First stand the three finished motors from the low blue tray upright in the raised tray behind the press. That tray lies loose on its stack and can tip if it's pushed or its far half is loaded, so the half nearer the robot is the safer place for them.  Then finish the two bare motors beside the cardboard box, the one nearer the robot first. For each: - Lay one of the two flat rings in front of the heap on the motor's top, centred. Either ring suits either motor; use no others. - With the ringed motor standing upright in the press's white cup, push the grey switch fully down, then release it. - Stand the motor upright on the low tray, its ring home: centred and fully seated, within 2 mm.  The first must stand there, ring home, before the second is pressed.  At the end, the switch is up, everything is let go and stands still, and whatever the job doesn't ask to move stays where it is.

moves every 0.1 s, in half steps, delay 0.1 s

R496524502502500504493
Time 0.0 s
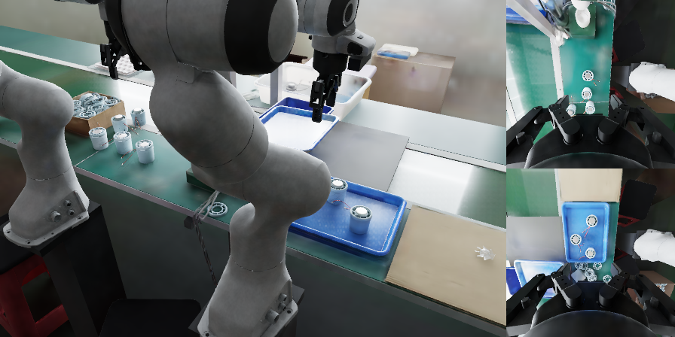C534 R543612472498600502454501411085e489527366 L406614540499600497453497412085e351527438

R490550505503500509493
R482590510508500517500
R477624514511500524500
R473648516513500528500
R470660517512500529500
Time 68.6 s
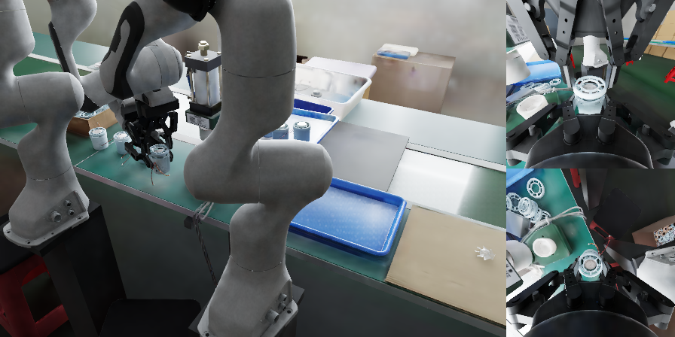C534 R434650494501600500420501440052e493522415 L436660493556538426420500439051e370526503

R500510500
R500506500
R500506500
R500504500
hold
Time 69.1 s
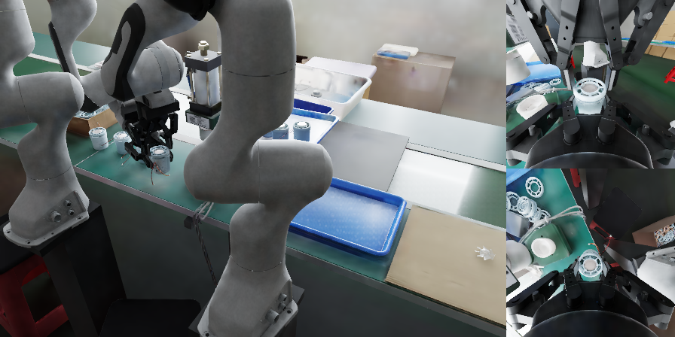C534 R434651494501600500420501440052e493522415 L436660493556538426420500439051e370526503

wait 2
R500500500500500500516
R500500500500500500516
R500500500500500500516
R500500500500500500510
R500474500
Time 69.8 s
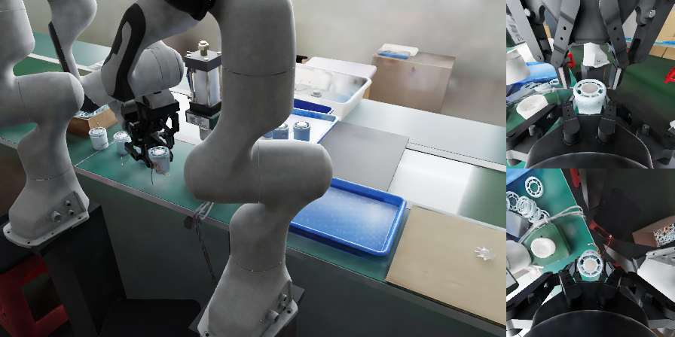C534 R434651494501600500420501440069e493522415 L436660493556538426420500439051e370526503

R500448500
R532440483500500500460
R565436466499500502460
R610450440497498501460
R643466421498496499460
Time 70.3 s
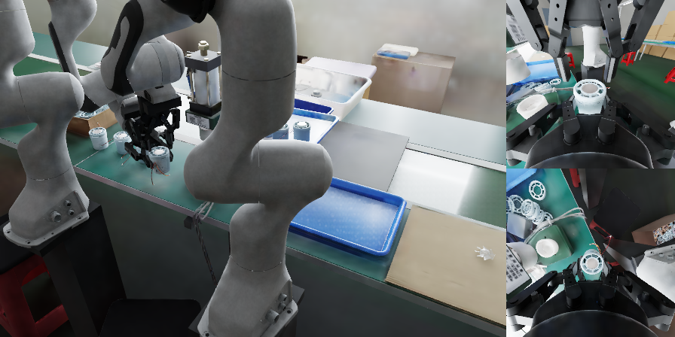C534 R439646493499600501419500441047e494521407 L436660493556538426421500439051e370526503

R655478410499496497460 L517502525500490500490
R656484405499496497462 L534502550500478500490
R629484414500496500471 L555504581500464500490
R602482426501496503479 L569506599500454500490
R559482445501496503488 L576510608500450500490
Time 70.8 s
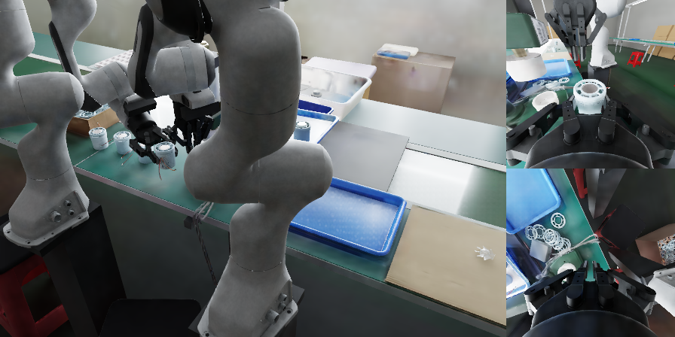C534 R465646482502600501419502442003e496520388 L441659502566537435430500429051e369526504

R526482460500496504500 L577512609500450500490
R504484472498494503500 L568514594499456502490
R495486478497494505500 L560514581499462502490
R493486481494494506500 L540514552499476502490
R493488481494496506499 L524514530501486503490
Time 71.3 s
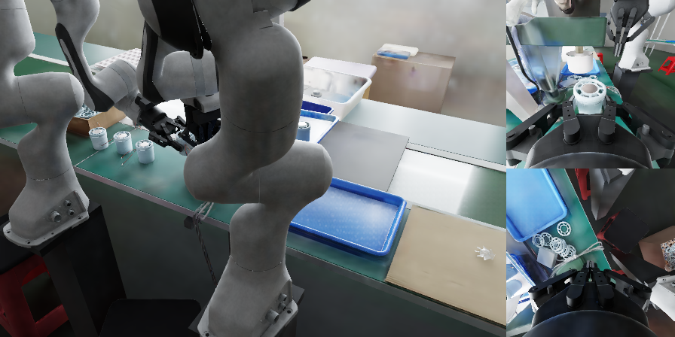C534 R469645479502600502419503441001e497521380 L453659519581536454451500413051e368528508

R495488485497496505499 L511514512501494503490
R497490491 L506512506
R499494494 L505512503
R500498496 L505512503
L505510503
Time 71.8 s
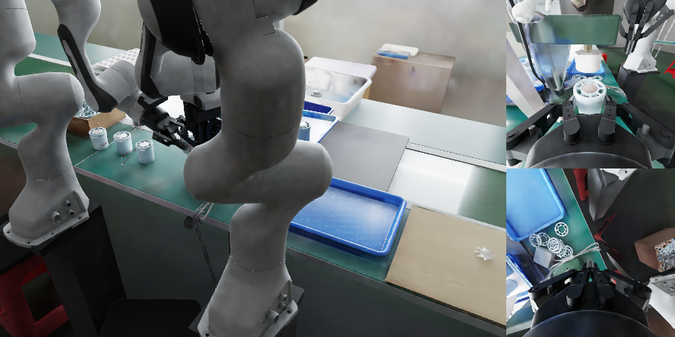C534 R468643477500600501420500440001e498522378 L454660520582537456453499412051e367529510

L503506502
L503502502
hold
hold
hold
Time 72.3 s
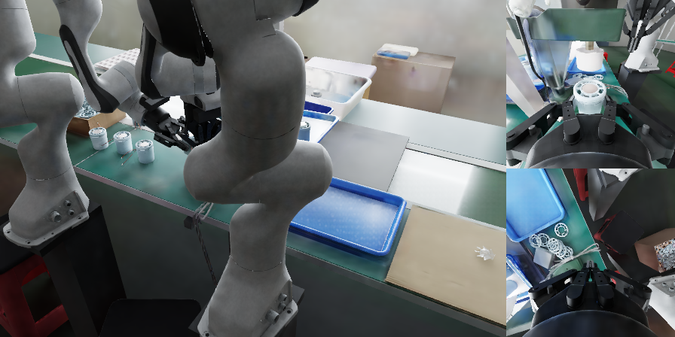C534 R469643476500600500420500440001e498522377 L454660520582537456453499412051e368530511

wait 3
R513510513507496507499 L512500493
R528518523516492515499 L523500486
R550528537529488526499 L536500478
R567538543536484533499 L543500473
R576540541539482535499 L549500472
R576542541541482533499 L549500472
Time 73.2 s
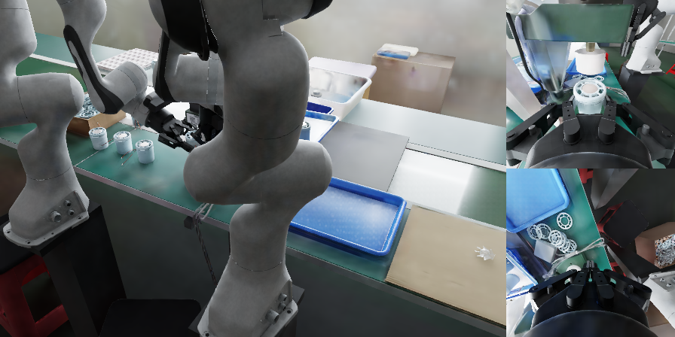C534 R476647483483597514425496434001e504521380 L460661517582537457454498411051e370530511

R567542540537482528499 L549500475
R560542543533484523499 L548500476
R554542549530486517499 L547500475
R554542553527486513499e540498611 L547500475
R552544571522488510499e494496627 L532500483
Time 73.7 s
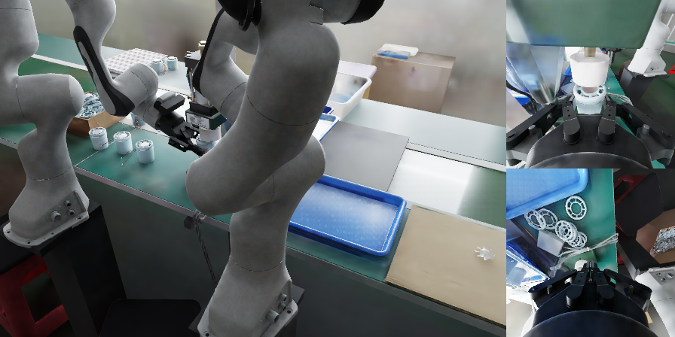C534 R487654487460586531432495427001e518520392 L468661513582538456454498411051e373531512

R556548591520490506499 L521498490
R552552605514492500499 L511498498
R548558610509494497499 L503498502
R540562609504494491499
R534568603499494490499
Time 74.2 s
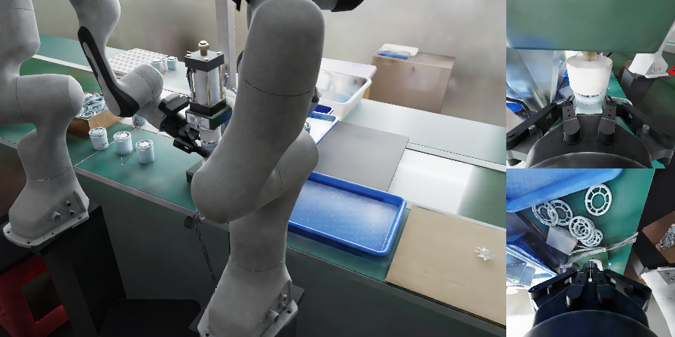C534 R494660500454580539434498425001e513521410 L470661511582538456453498412051e374531513

R529568592498494489499
R527566584498496492499
R520552561498496492499
R517538540499496494499
R514524526
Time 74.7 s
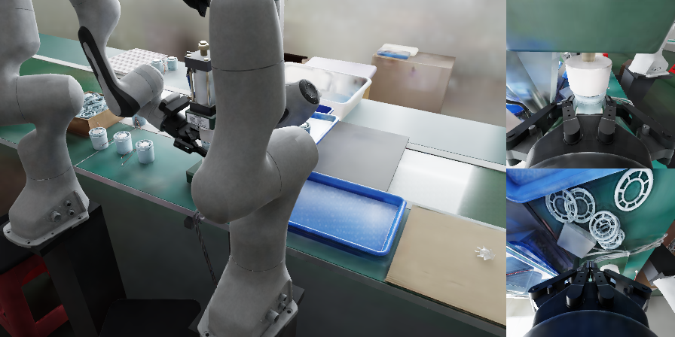C534 R498668511456582537435500424001e498524426 L471660511582538456453500412051e374532513

R510514518
R506508516
R505506515
R504506512
R503506509
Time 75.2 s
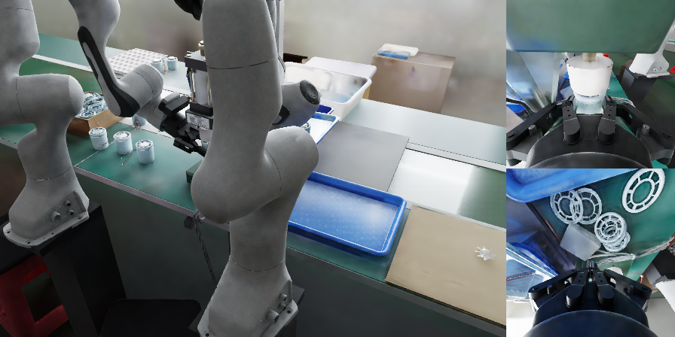C534 R499669512456582537436500424001e495526429 L471660512582537457453500412051e373532514

R500506504
R497504501
R497502498
R497500498
hold
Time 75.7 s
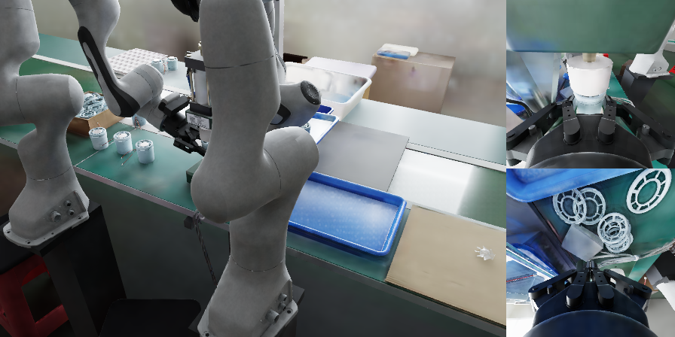C534 R499670513456582537436500423001e494527431 L471660512582537456453500412051e373532514

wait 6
L501506498
L499510497
L499516497
L501518498
L500520500
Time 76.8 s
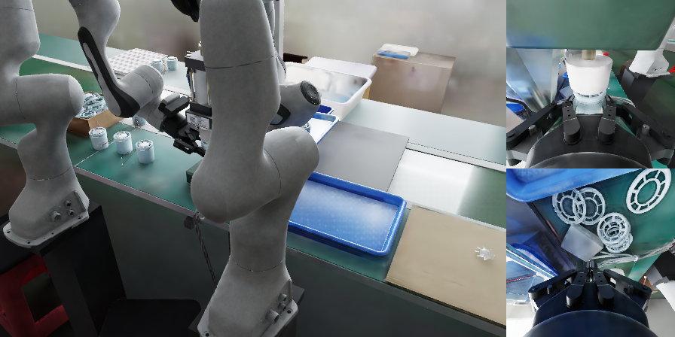C534 R499671513456582537436500423001e494527431 L470661511582538457453499412051e373532515

L502522501
L503518502
L505514503
L503512502
L503510502
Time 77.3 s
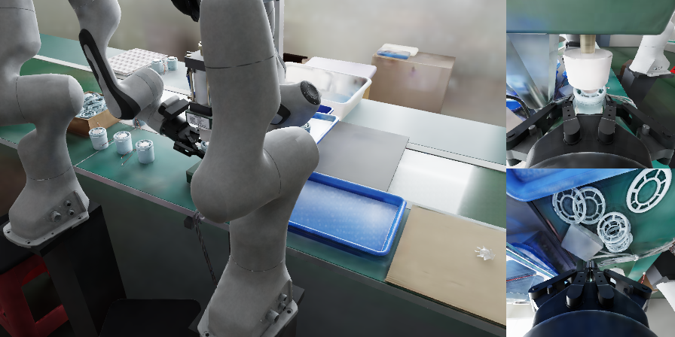C534 R499670513456582537436500423001e494527431 L471663511582537457454499411051e373534517

L502508501
L500504500
hold
hold
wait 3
L499500502500500500529
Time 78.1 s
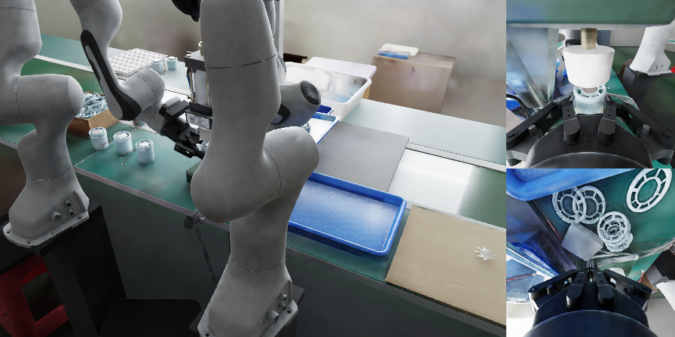C534 R499670513456582537436500423001e494527430 L471664511582537457453499412051e373535518

L499500502500500500529
L499500502500500500529
L500498500500500500522
L481496511501500498513
L462496523
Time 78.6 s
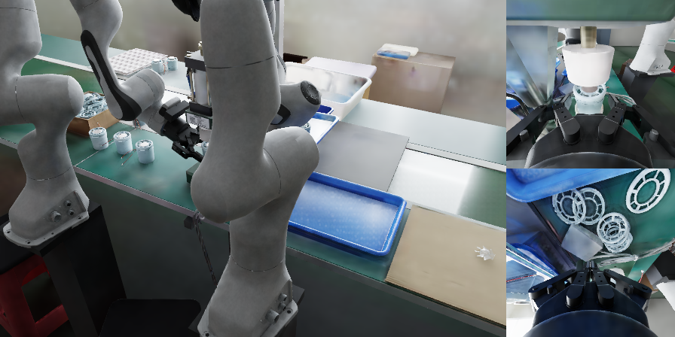C534 R499670513456582537436500423001e494526430 L470665511582538457453499412080e373535518

L441496533
L426492541
L424486537
L428482530
L449480513
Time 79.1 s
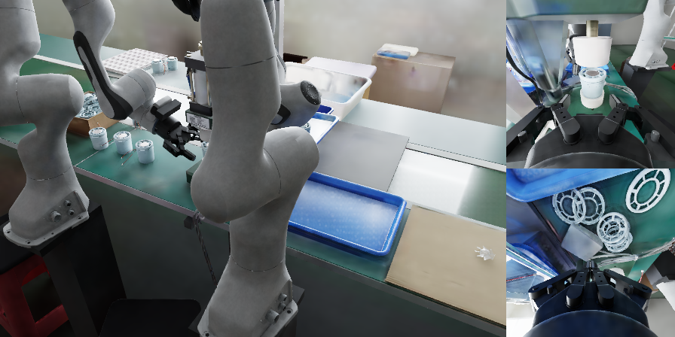C534 R499670513456582537436500423001e494526430 L460667519582538457454501411080e369535519

L468480498
L480480490
L487480487
L487482487
L487482487
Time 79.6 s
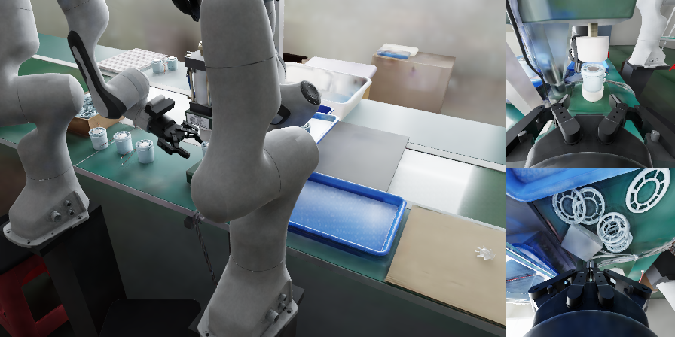C534 R499670513456582537436500423001e494526430 L458666520583537457454502411080e368534518

L488484490
L489488495
L494492498
L499496502
hold
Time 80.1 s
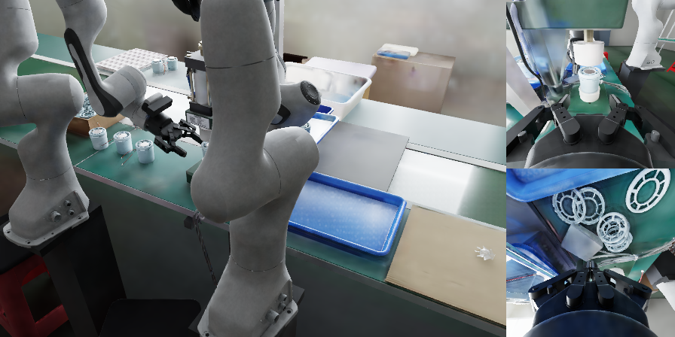C534 R499670513456582537436500423001e494526430 L456664519582538457453500412080e368532515

L504500500
L504502500
L504502500
L503502502
L503502502
L503502502
L503502502
L503502502
R500514500 L503502502
R498528499 L503502502
R500534500 L503502502
R502540501 L502502504
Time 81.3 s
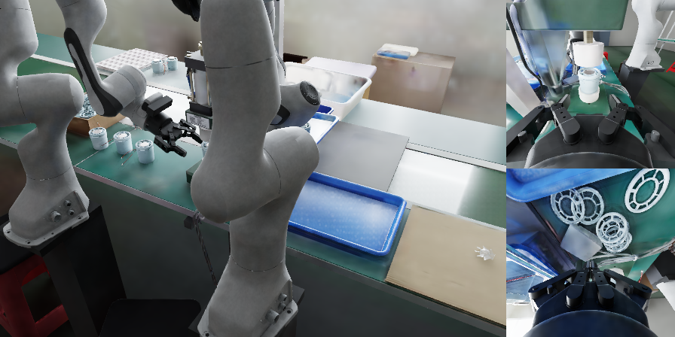C534 R498671512456582537435500424001e494527431 L456664519582537457453500412080e368532514

R505538503 L502502504
R505532508
R503526509
R503520514
R504518517
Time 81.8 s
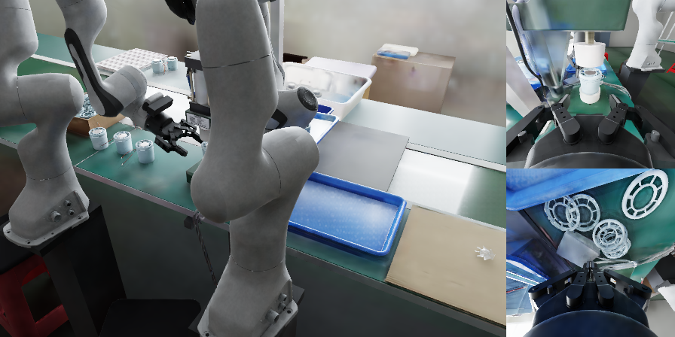C534 R498675511457583536435499424001e491528433 L457664519582537457454500411080e368532515

R503518518
R503516518
R503514518
R501512520
R501512520
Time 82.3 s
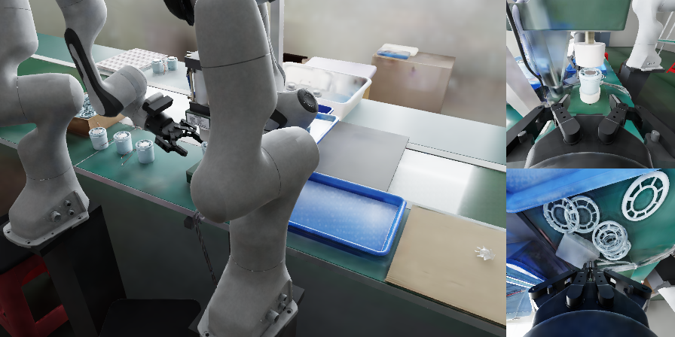C534 R498676510457583536435499424001e491529434 L457664519582537457453500411080e368532515

R501512520
R504512517
R504510512
R503508507
R502506504
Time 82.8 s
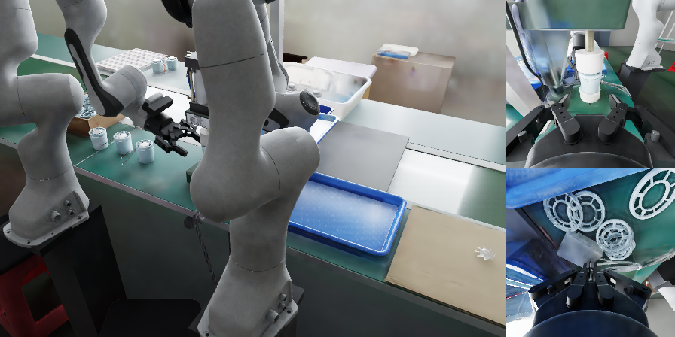C534 R499677513456582537436500423001e490530436 L456664519582537457453500412080e368532515

hold
hold
hold
R502504501
R502506501
R502506501
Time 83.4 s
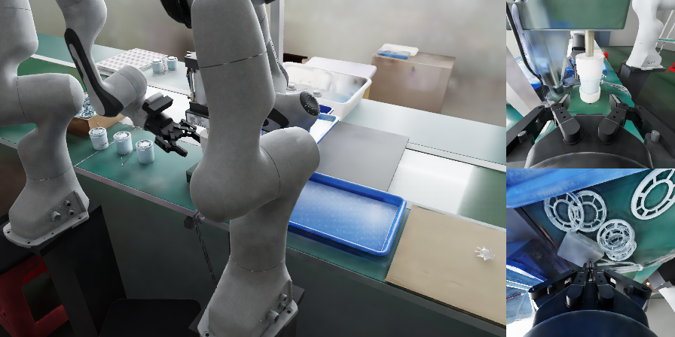C534 R499677513456582537436500423001e489531437 L456664519582537457453500412080e368532515

R502506501
R502504501
R500504500
R500504500
R500504500
R500504500
R500504500
R500504500
R500504500
R500504500
R500504500
R500504500
R500480500 L477486514506500513500
R500456500 L456474529513500525500
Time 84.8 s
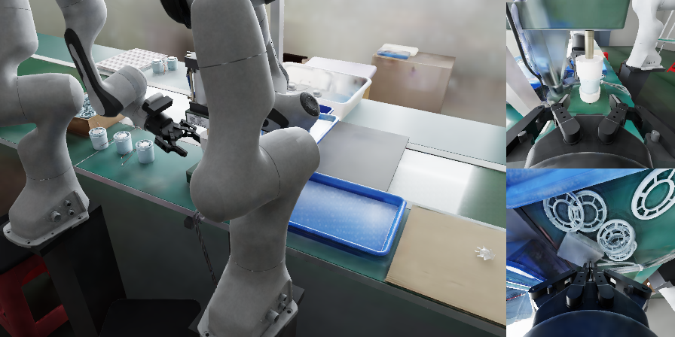C534 R499677513456581537436500423001e490530436 L456664519582537457453500412080e369531512

R490440489506494506499 L422454555521500542500
R477426476509490515499 L391436573527500558500
R462426459515484524499 L374432593532500565500
R449432443521480535499 L366434597533500567500
R435442439523476538540 L371452605532502561500
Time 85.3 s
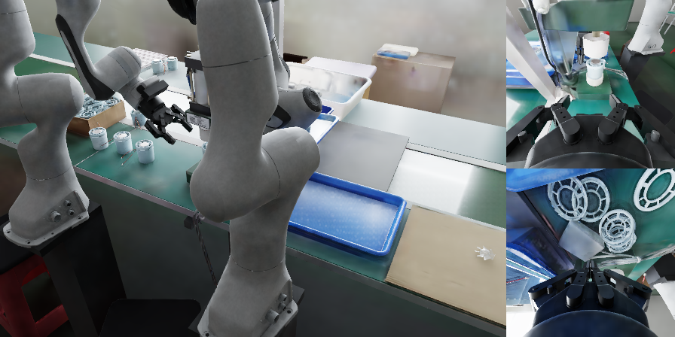C534 R495671513448576539441501419001e493528433 L441658534567565464451502413080e374523494

R428452442523476541540 L379472610528502553500
R423460453522478540540 L388490623525502547500
R420468465519482536540 L399504635521502542500
R442478475513490525540 L408510640518502538500
R465488477507494514540 L416516646518502535500
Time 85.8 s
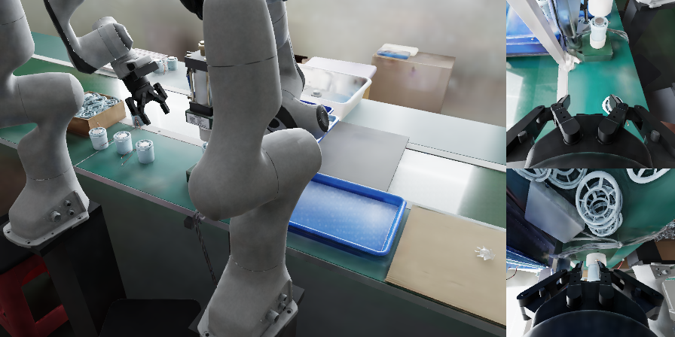C534 R483665508428557540452501413038e497527432 L418656556540588476445503416080e376521485

R481494481503496507540 L422520647519500534500
R489494481501498506534 L424520648518500531500
R490492482500500504526 L424520648518500531500
R490492482500500504517 L421520649520500532500
R492492483500500504509 L425520647520500532500
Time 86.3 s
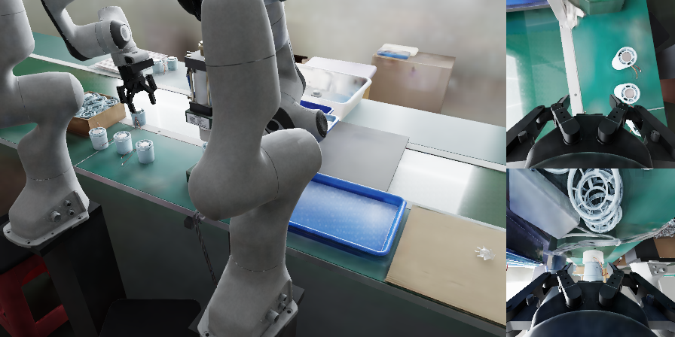C534 R482665507427556540453501412079e496527433 L400660581517598489440501420080e369524499

R493490486 L431518641521500530500
R494490491 L449514620517498525500
R498488496 L461510601513496520500
R498490499 L480502568509494513500
R500492500 L494496543506494506500
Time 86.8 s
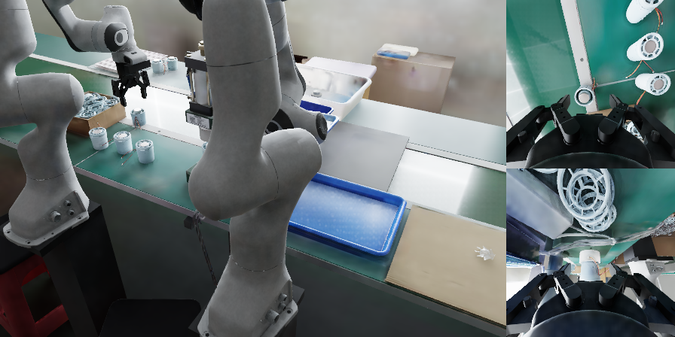C534 R480665506426554540453500412080e497527432 L388663600501600498436499423080e364529510

L502492527505492503500
R504502500 L503490518503492502500
R506504499 L502488516503492502500
R506506499 L502488516503492502500
R504506500 L501490513503494502500
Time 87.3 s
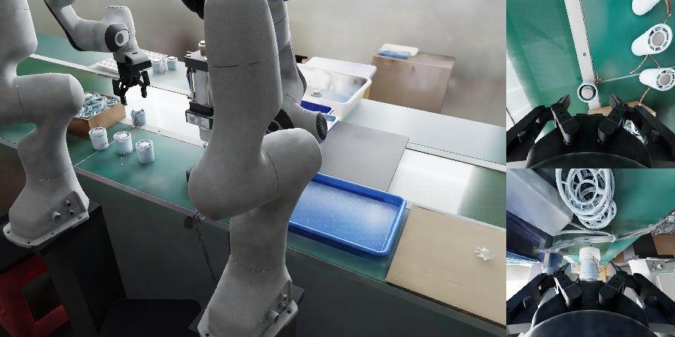C534 R480664506426553540452500412080e498526431 L388663602501600499437500422080e363530512

R504504500 L502492508
R504504500 L501496503
R503504499
R503504499
hold
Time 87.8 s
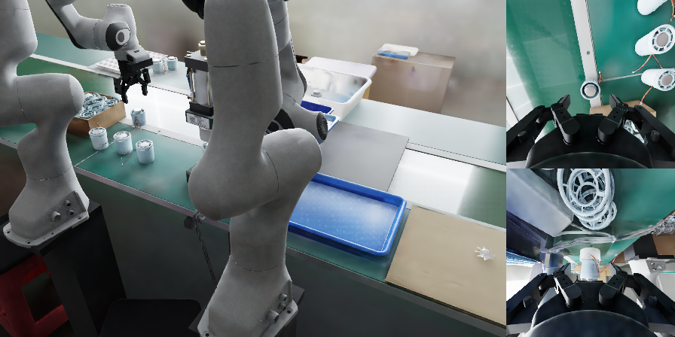C534 R481664506426554540452500412080e498526431 L389662604500600500439500421080e364530512

hold
hold
hold
hold
R478502512 L499522497
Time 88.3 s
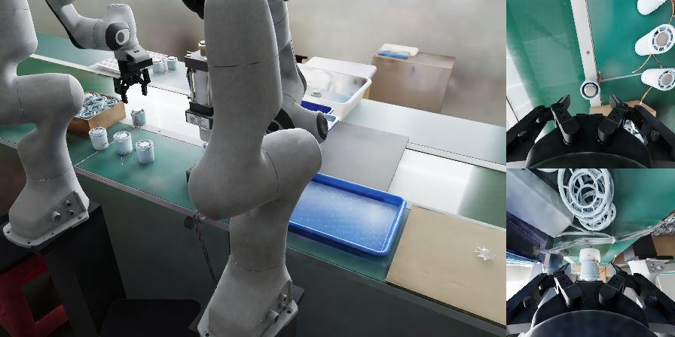C534 R481664505426554540453500412080e497526431 L389662604500600500439500421080e364531512

R456502524 L498544499
R437500535 L501564498
R424502544 L502576501
R429504545 L505578503
R439508539 L505574503
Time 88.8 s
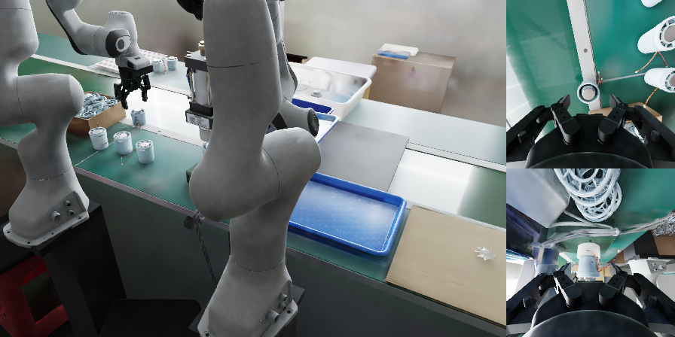C534 R472663509425554539455502411080e495527431 L388671603499600499438499421080e363534517

R462510530496504500500 L506562506
R479512522496506500500 L506552509
R491510518496506500500 L505534510
R492510516494508501500 L503518514
R493508515496508502500 L503508514
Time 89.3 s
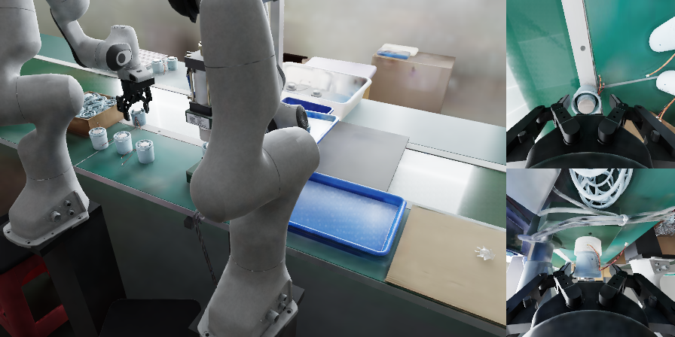C534 R468663511425554538456502410080e493527432 L388680602499600498438498421080e362538522

R491508513496506502500 L503502514
R492508512 L504500512
R495506508 L502500511
R497504505 L502502508
L501504506
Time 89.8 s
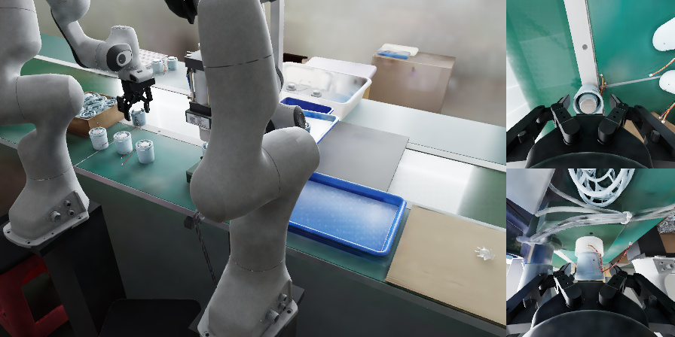C534 R467664513426555539453500412080e491528433 L388680603500600500439500421080e362538523

L501504503
hold
R500496500
R500496500
R500496500
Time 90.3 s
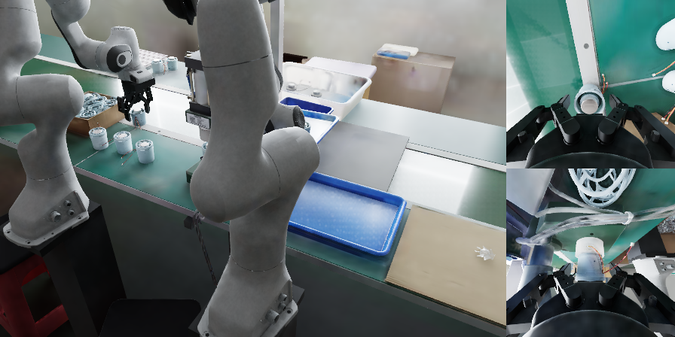C534 R467665513426555539453500412080e491528433 L389681604500600500439500421080e362539523

R500496500
R500496500
R500496500
R500496500
R501496498500500500460 L500498500500500500460
R501496498500500500460 L500498500500500500460
R501496498500500500460 L500498500500500500460
R501496498500500500460 L500498500500500500460
R501496498500500500460 L500498500500500500460
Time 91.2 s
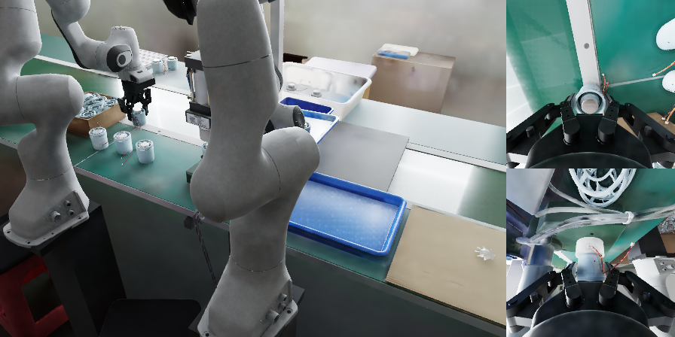C534 R467665513426555539453500412051e491528433 L389681604500600500439500421051e362539523

R501496498500500500460 L501498498500500500460
R501496498500500500460 L501498498500500500460
R501496498500500500460 L501498498500500500460
R501484498 L499466497
R501474498 L498436499
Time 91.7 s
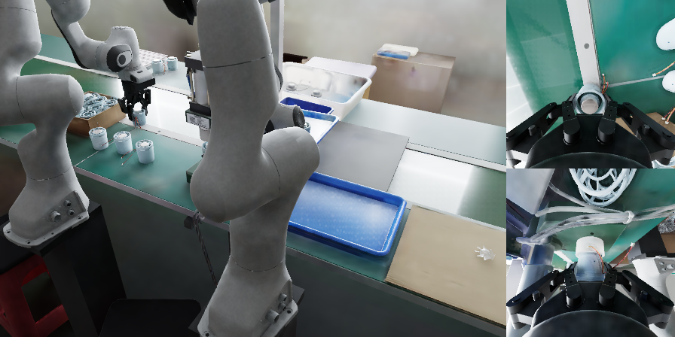C534 R467664513426555539453500412051e491528432 L389681604500600500439500421051e362537522

R503470495 L504388493
R506470490 L508350484
R517478480 L536352447497506501490
R528488471 L562372414496510502490
R550494459 L589422376494514501490
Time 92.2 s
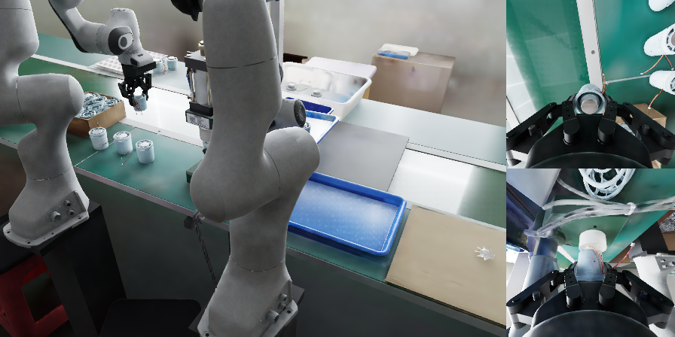C534 R469660514427555540452501412051e495526429 L394661604500600503439502421051e366531512

R568498449 L602464352494514501490
R588498445 L606492342494514501490
R596494443 L604502346494512501490
R613494446504498505490 L603502355497510501490
R625494450505496508490 L603498362500510500490
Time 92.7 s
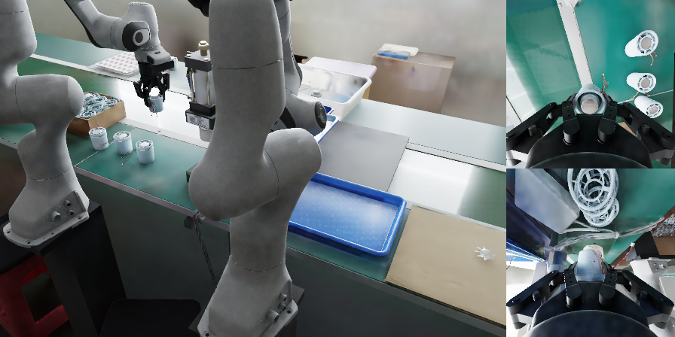C534 R486661506428558539451499413051e502524427 L417658581500600499431499427051e374524498

R639496454506496506490 L603498366503510499490
R647500456506496506490 L604498367503508499490
R649508460504494505490 L591518380503506499490
R653514465503492502490 L578540393503506499490
R655522469500490500490e524546592 L545570427
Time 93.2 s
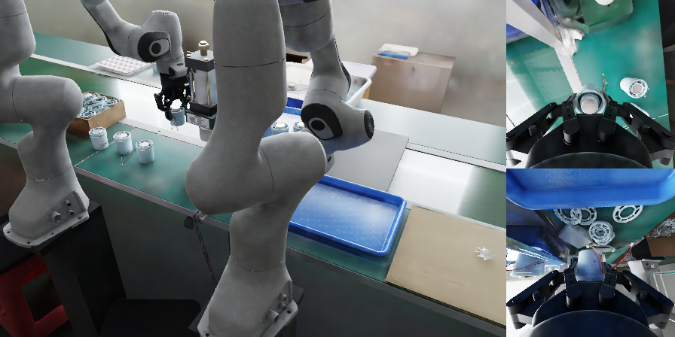C534 R514659499428554543449500414051e510525429 L439659558500600500426500432051e380523492

R655526469498490499490e532556602 L518594454
R654532468498490499490 L501606479
R648536469497490501490 L497612491
R609564475496488502490 L497596493494498498490
R570590480496486502490 L502578494494498498490
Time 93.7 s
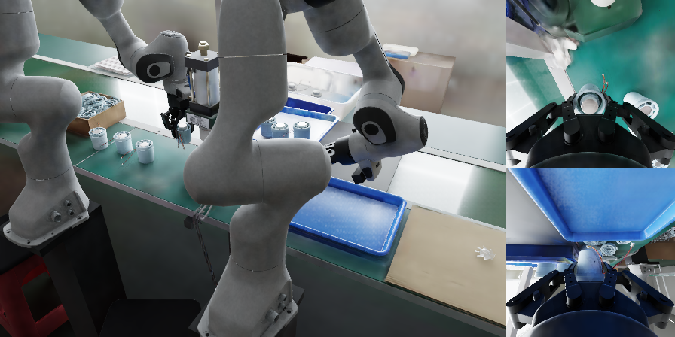C534 R544660494430555545447502415051e517532440 L440675553499600502426501433051e382526501

R528606487496484502490 L508546498
R502612494498486503490 L511524502
R494596501500490504490e525582580 L508508505
R493576503501492506490e522568562 L504504505
R498548503504494505490 L502502504
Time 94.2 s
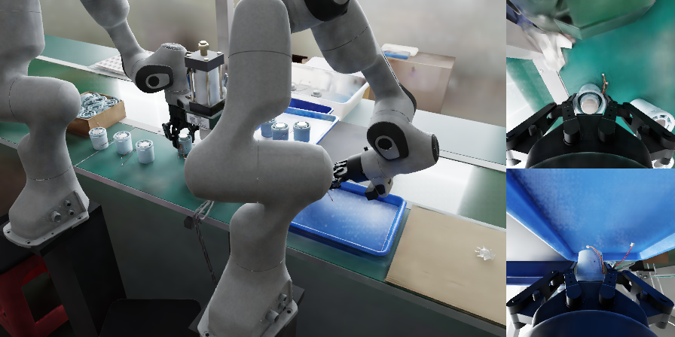C534 R547676492428557539451499413051e521543453 L441680553500600500426500433051e383530508

R502528504505496503490 L501504503
R501514506505498503490 L499504502
R501508506507498504490
R498508506507498504490
R498508503506498506490
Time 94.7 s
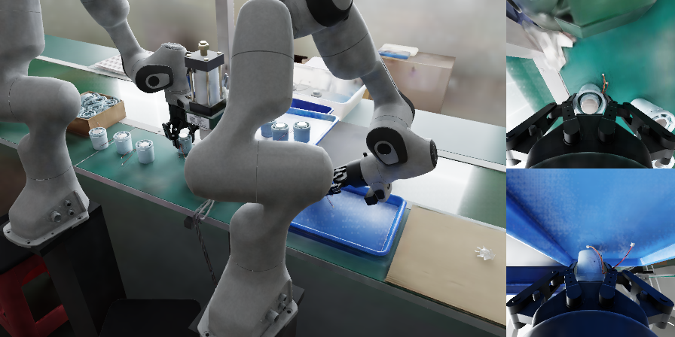C534 R547678492427556539452499412051e523546456 L441680553500600500426500433051e383530508

R497510501504498505490
R498512499
R500510500
R499504502
hold
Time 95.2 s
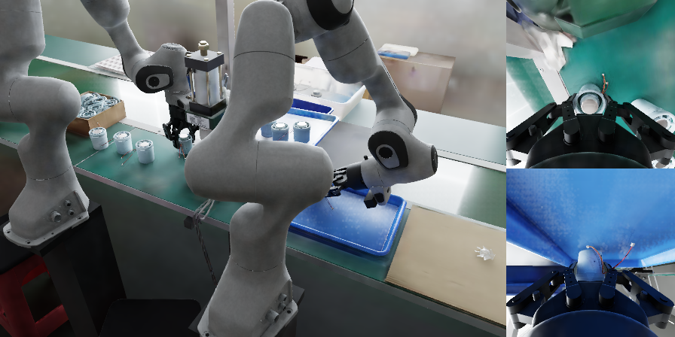C534 R547680492426554540453500412051e524548457 L441681553500600500426500433051e383530509

R499496502
R499494502
R500494500
R498494499
R498494499
R498494499
R498494499
R498494499
R498494499500500500529 L500498500500500500529
R498494499500500500529 L500498500500500500529
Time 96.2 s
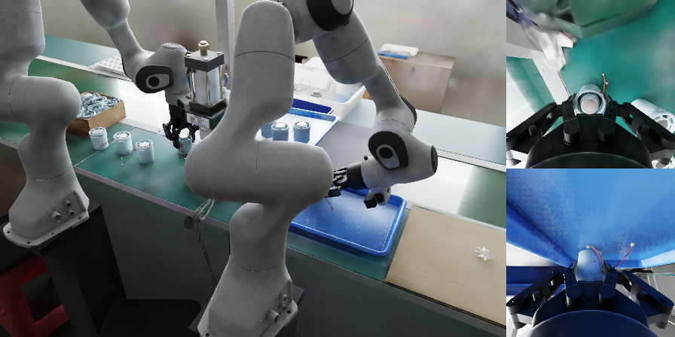C534 R547680493426554540453500412051e524549458 L441681553500600500426500433051e383530509

R498496499498500499529 L500498500500500500529
R499498497498500499522 L500498500500500500522
R506472490498500499514 L501500498489500491513
R514448485498500499505 L502500497480500480500
R517414478495500497488 L500502496464500467500
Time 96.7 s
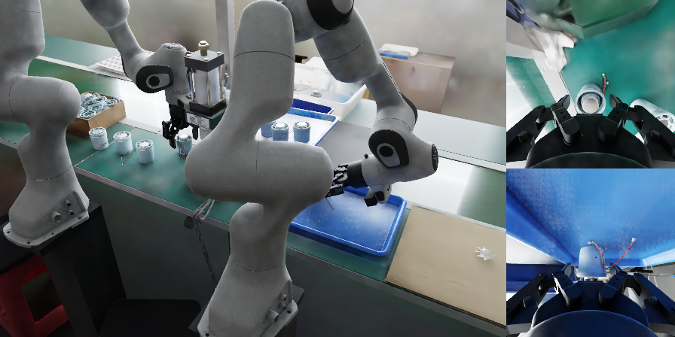C534 R548677493426554540453501412080e523545455 L442680553502600498426500432080e380531511

R515390476493502496488 L496506495452502457500
R482402472482506479489 L494510494443502449500
R450424468472510463495 L503510492439504444500
R419454467464512453500e467364244 L516506494435504439500
R394470470465514451500e526390196 L527502491434502436500
